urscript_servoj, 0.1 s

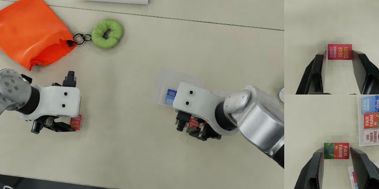R joints -68 -55 67 -8 38 53 44, 274 -77 37, 2 40 -92, 99 -13 -4, 31. L joints -28 78 -34 -16 -27 22 -58, 231 155 40, 6 -52 -85, -99 -11 0, 31. Camera 65 -17 689, 36 8 -93, 22 -98 0
servoj([-1.1943, -0.9664, 1.1614, -0.1463, 0.6625, 0.9231, 0.7686]) # right
rq_move(159) # right
servoj([-0.4849, 1.3686, -0.5964, -0.2859, -0.4706, 0.3871, -1.0068]) # left
rq_move(158) # left

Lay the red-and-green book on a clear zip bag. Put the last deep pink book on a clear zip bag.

servoj([-1.2247, -1.0373, 1.1840, -0.0837, 0.5998, 0.7671, 0.9075]) # right
rq_move(193) # right
servoj([-0.7043, 1.2169, -0.6778, -0.2746, -0.4095, 0.5674, -1.0705]) # left
rq_move(192) # left
